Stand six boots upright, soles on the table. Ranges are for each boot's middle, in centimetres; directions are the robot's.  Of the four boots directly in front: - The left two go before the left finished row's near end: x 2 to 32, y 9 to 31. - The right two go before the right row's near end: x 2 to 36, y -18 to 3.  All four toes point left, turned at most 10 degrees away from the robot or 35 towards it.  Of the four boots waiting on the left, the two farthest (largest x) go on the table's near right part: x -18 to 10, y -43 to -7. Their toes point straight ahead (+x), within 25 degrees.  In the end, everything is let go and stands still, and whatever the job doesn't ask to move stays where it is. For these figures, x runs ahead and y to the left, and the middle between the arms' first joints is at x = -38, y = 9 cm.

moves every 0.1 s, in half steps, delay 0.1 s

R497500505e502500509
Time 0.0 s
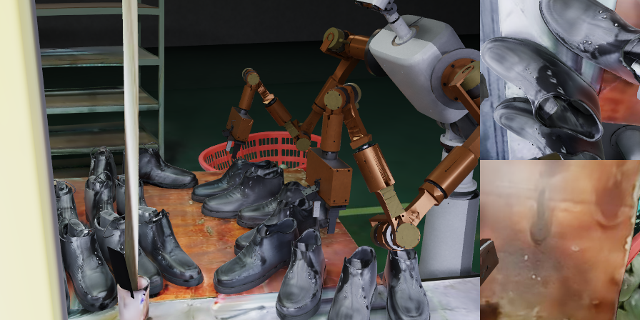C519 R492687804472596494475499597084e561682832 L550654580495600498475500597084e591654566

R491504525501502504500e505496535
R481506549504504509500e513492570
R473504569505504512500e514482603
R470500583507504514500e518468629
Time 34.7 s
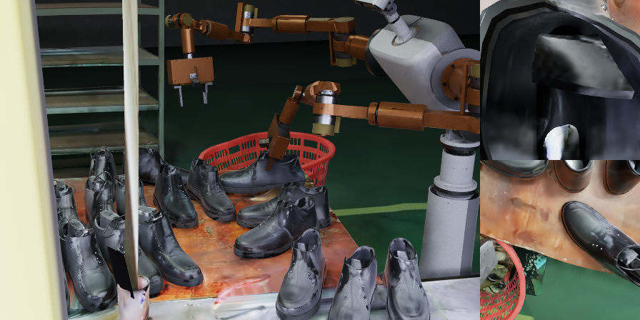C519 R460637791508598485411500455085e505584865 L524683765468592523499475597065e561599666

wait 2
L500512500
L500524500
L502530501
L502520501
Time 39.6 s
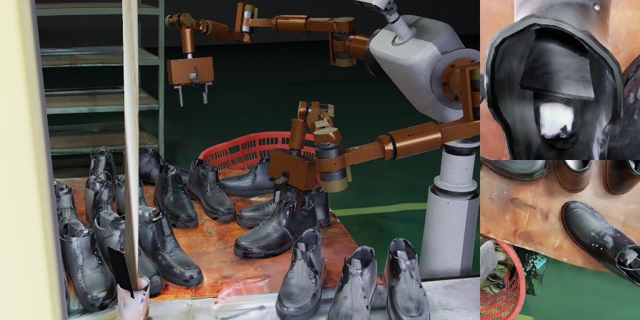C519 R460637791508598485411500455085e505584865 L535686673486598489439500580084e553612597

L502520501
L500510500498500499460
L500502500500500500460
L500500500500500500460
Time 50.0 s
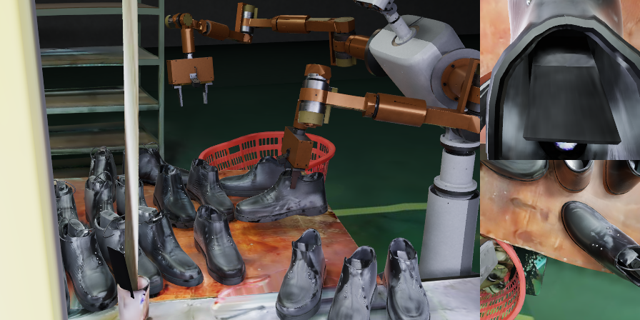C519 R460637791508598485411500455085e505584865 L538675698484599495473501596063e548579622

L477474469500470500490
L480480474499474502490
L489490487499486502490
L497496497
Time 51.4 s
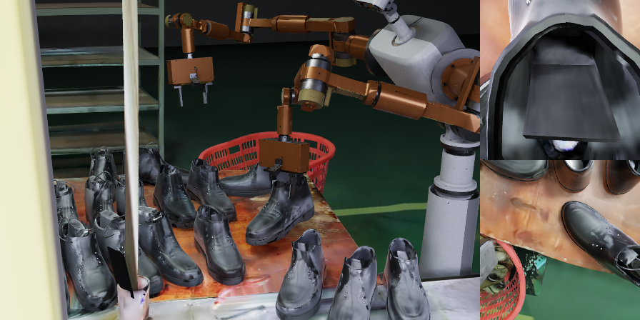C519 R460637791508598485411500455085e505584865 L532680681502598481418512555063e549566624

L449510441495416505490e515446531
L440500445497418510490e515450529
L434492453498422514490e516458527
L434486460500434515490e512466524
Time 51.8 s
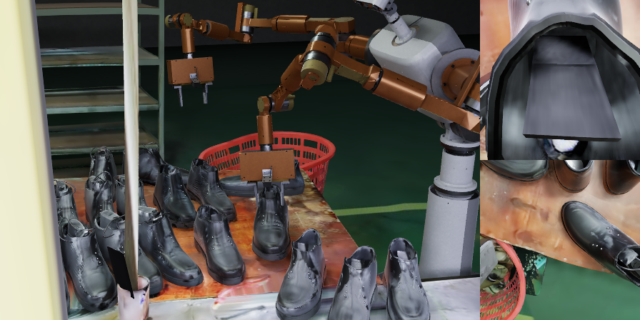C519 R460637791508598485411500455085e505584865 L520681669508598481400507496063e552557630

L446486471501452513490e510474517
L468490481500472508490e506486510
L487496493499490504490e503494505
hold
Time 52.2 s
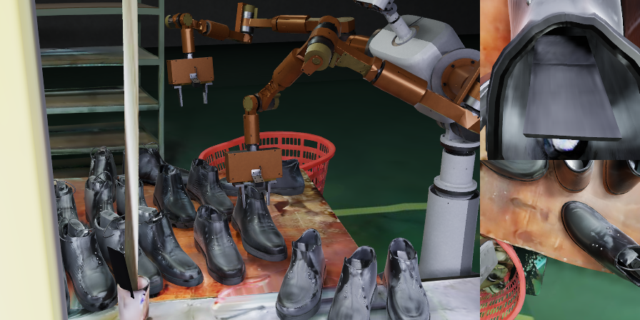C519 R460637791508598485411500455085e505584865 L513679665506598483404501473063e554553633

hold
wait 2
L500512500
L500524500
L500528500502498501490
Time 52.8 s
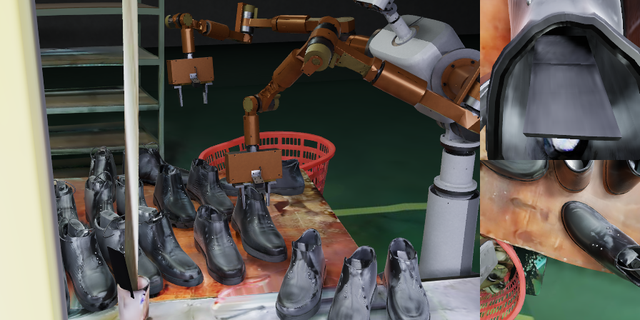C519 R460637791508598485411500455085e505584865 L513681665506598483404501473063e554554635

L500528500e506502539
L502530501e508502548
L499524502
L500514500500500500521
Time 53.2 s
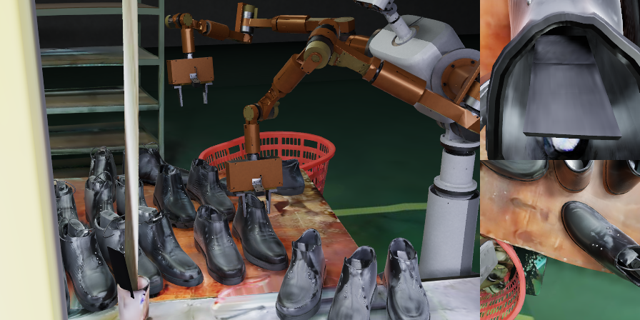C519 R460637791508598485411500455085e505584865 L513687666505598484404501472063e554555639

L500504500500500500521
L500500500500500500514
hold
hold
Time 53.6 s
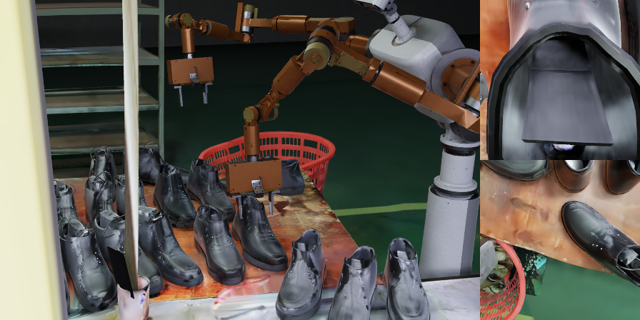C519 R460637791508598485411500455085e505584865 L513687665505598483404501472084e554554640

hold
L500476500
L500452500
L498432499e521448506
L498422499e526442505
L501430490500504500500
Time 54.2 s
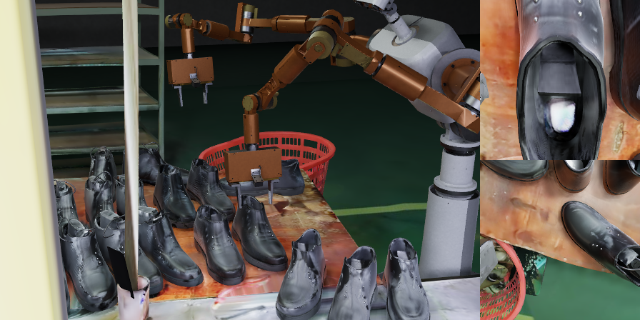C519 R460637791508598485411500455085e505584865 L512674665505598483404500472084e557547638

L507446481500510500500
L506472487500506500500
L501492496
hold
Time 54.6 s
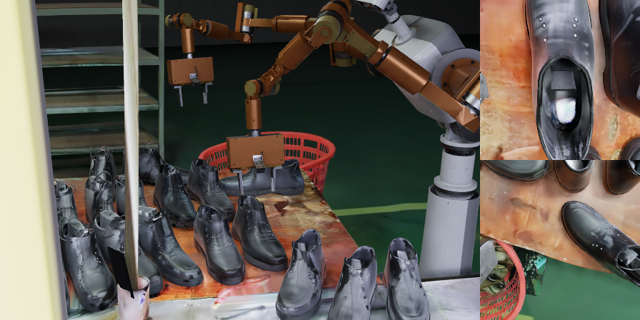C519 R460637791508598485411500455085e505584865 L514668662505598483403501476084e559541636

hold
L506502493499502498500e498502493
L524510479500506492500e490506468
L546518458500512485500e483516433
L564524438499518479500e477526399
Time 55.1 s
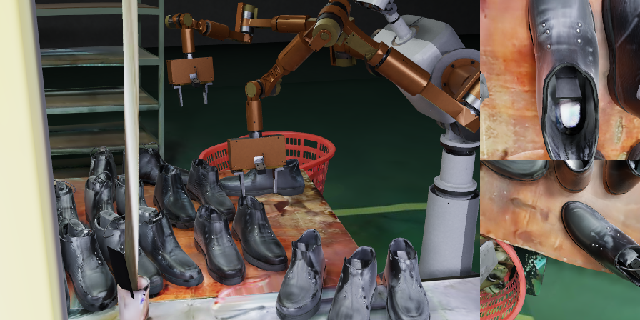C519 R460637791508598485411500455085e505584865 L518669658509598482402506481084e558543628

L571526426502524478500e478540374
L576522417503530480500e484550351
L571518411507532483500e496562335
L560514408509532490500e512572329
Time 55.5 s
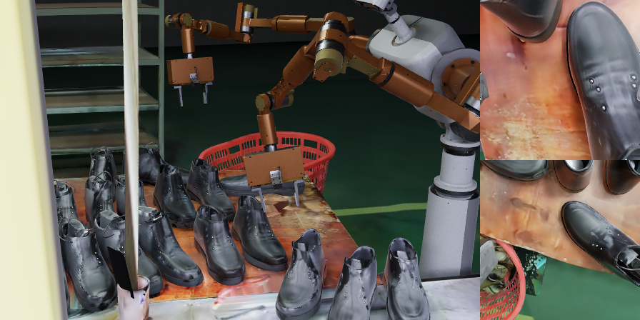C519 R460637791508598485411500455085e505584865 L533674641520596481402520503084e556552600

L547510407509530498500e529576330
L535504408509528506500e546580336
L522498411507524514500e561578347
L510492414505520520500e571570366
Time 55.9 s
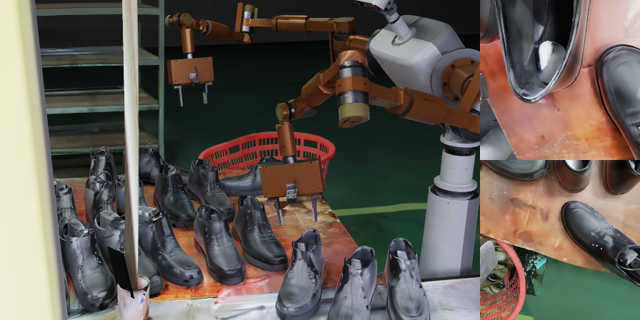C519 R460637791508598485411500455085e505584865 L541674623511598482404516525084e563567567

L506488421503514519500e574560385
L504484431501508519500e567548410
L502486447500504516500e554534436
L500492467499502510500e534520464
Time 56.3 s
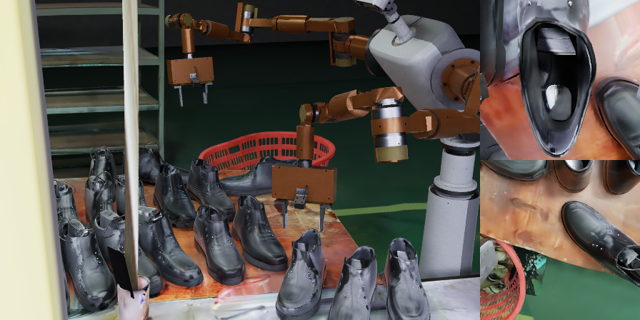C519 R460637791508598485411500455085e505584865 L541671608496599483405502533084e575577548

L501498488e514508487
hold
hold
hold
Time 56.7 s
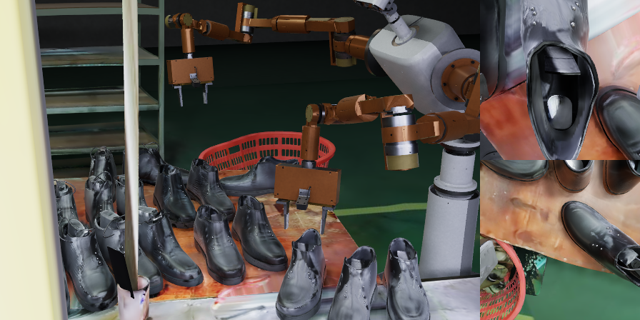C519 R460637791508598485411500455085e505584865 L542671607495598483406501533084e578579545

hold
L500512500
L499524502
L501528502
L502530501
L502530501e501538498
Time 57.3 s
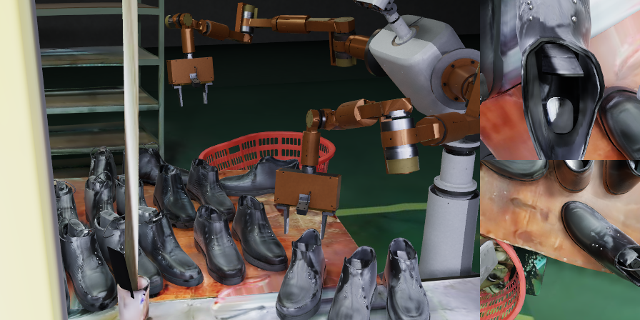C519 R460637791508598485411500455085e505584865 L542676607494598483406500534084e578582545

L502518501e503536497
L504518501
L502524501
L500530500
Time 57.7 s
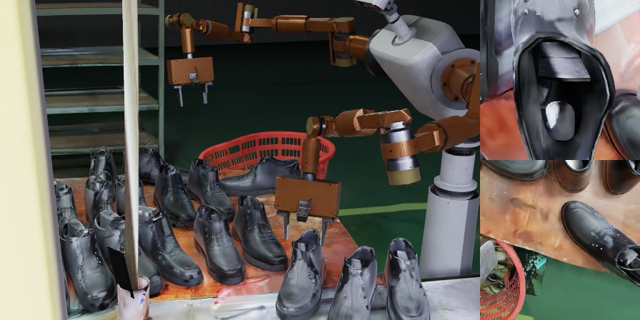C519 R460637791508598485411500455085e505584865 L542680607494598483406500534084e578588544

L500530500
L502528501e504538499
L502530501e505542497
L504532499
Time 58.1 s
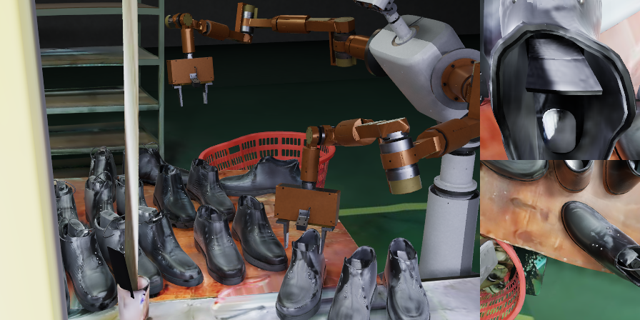C519 R460637791508598485411500455085e505584865 L542686607494598483406500533084e578592545

L502522499
L500508500501500498460
L499502502501500498460
L498500501500500500460e502510499
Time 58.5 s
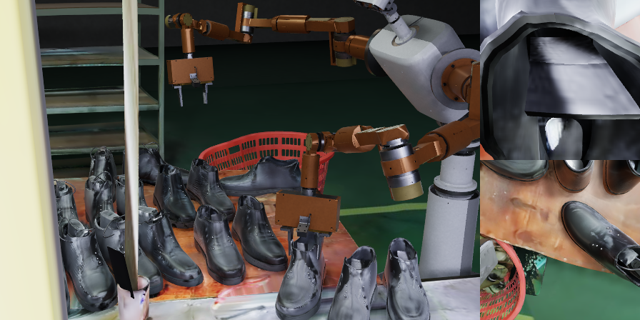C519 R460637791508598485411500455085e505584865 L543689607496598483406502533065e578595545

L500500500500500500460e503510497
L500502500500500500460
L500478500
L499456502
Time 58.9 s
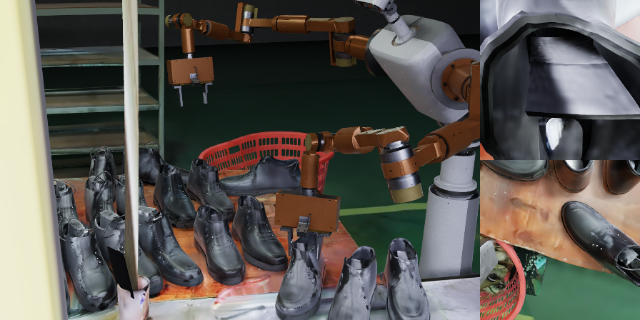C519 R460637791508598485411500455085e505584865 L543688607496599483406502533065e578594545

L498430499
L498414499
L497428512499506502490e501486498
L496448524499512502490e492498508
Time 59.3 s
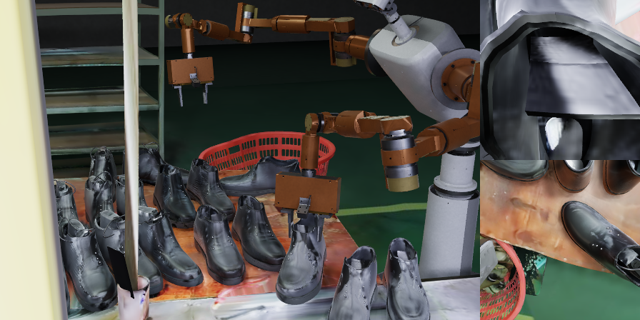C519 R460637791508598485411500455085e505584865 L542673608495598483406501534065e578590544

L499476518502508501490
L498492506
hold
hold
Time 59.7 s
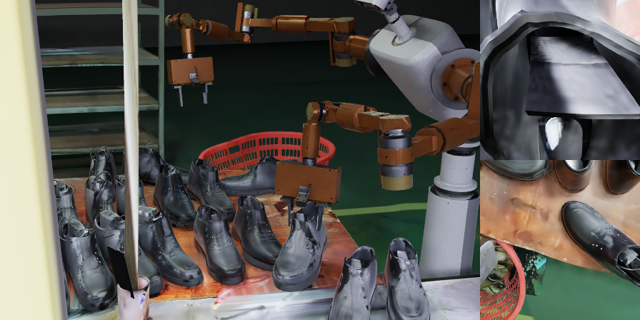C519 R460637791508598485411500455085e505584865 L542670611495599484408501538065e578589545

hold
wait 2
L493496511500504500490e491498510
L478482546500518500490e468488533
L461464593502536501490e439476567
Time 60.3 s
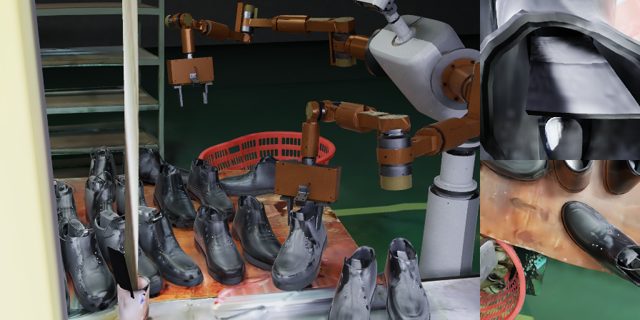C519 R460637791508598485411500455085e505584865 L540669614494599484410502543065e574588550

L451446638504552501490e422464597
L453432670503562503490e415452624
L467422694503570503490e418442646
L487420704501572502490e431438660
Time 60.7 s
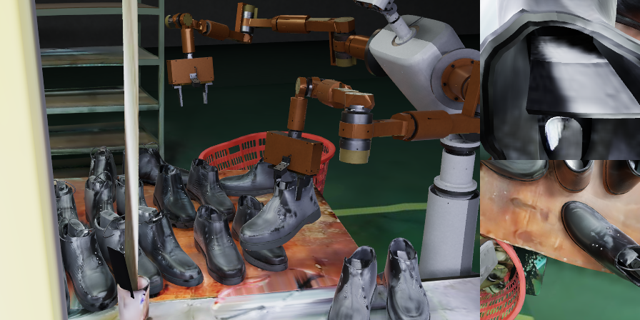C519 R460637791508598485411500455085e505584865 L531656647488599491438500578065e559579572

L509424701499570502490e446438664
L529434686498566501490e464442658
L538446659498558501490e482450638
L539460620498544501490e492462608
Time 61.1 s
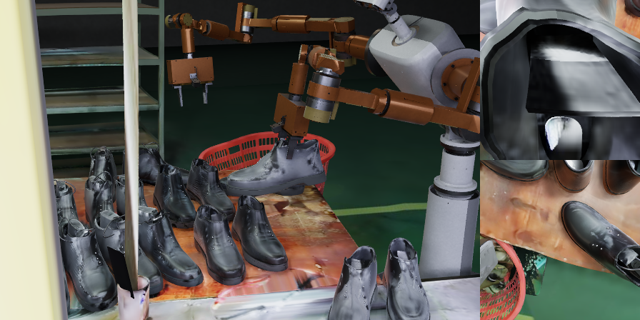C519 R460637791508598485411500455085e505584865 L536642686484599497482500598065e550569601

L527478571498526501490e499478566
L512492526498510501490e499492527
L501498504
hold
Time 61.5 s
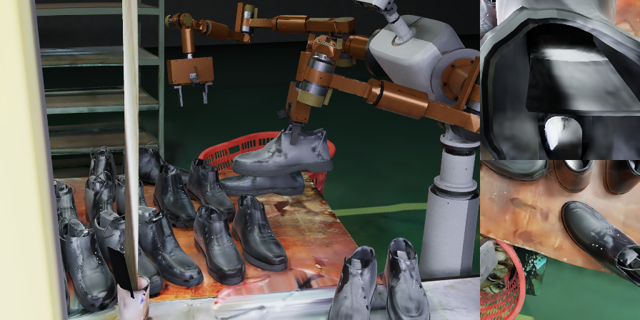C519 R460637791508598485411500455085e505584865 L539639694483599497493501600065e550565612

hold
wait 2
L497510512e497508510
L488538544501498496490e493524542
L482574584500498494490e492546585
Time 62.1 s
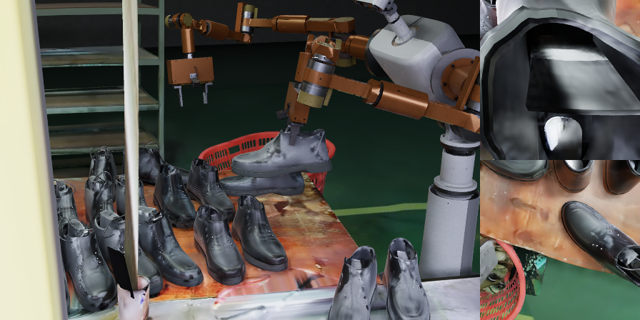C519 R460637791508598485411500455085e505584865 L537642698484599497492501600065e549569618

L482606615e497568619
L490626632499500498490e509582639
L500634639e523590647
L510628633500502500490e537586642
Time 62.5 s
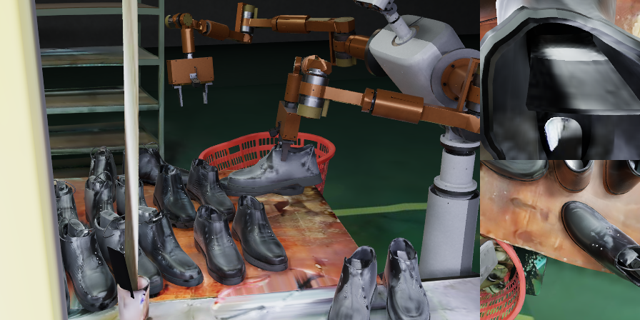C519 R460637791508598485411500455085e505584865 L534667724486599497491502600065e551582642

L518608619501502504490e544576623
L520580594e543560596
L515548562499508502490e530536560
L508520523e513512522
